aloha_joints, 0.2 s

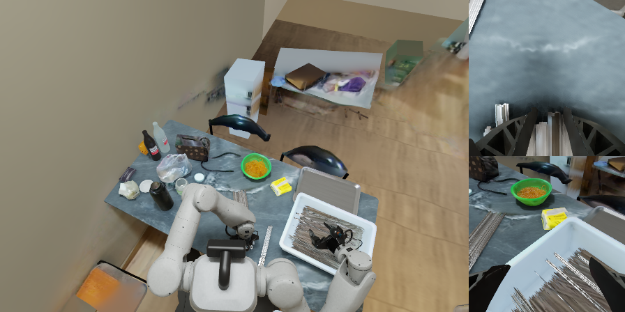R joints -131 -64 167 -129 15 49 82, 255 -403 275, 75 32 -58, 37 -93 -3, 82. L joints 164 104 -130 -98 -34 -2 -34, 211 -75 14, -21 -2 -98, -14 99 1, 30. Camera -113 -37 1370, 56 3 -83, 5 -100 0
[2.861, 1.814, -2.265, -1.710, -0.601, -0.036, -0.600, 0.36, -2.280, -1.121, 2.907, -2.245, 0.261, 0.847, 1.438, 1.00]

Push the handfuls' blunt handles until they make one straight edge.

[2.864, 1.810, -2.257, -1.695, -0.597, -0.048, -0.603, 0.37, -2.280, -1.121, 2.907, -2.245, 0.261, 0.847, 1.438, 1.00]
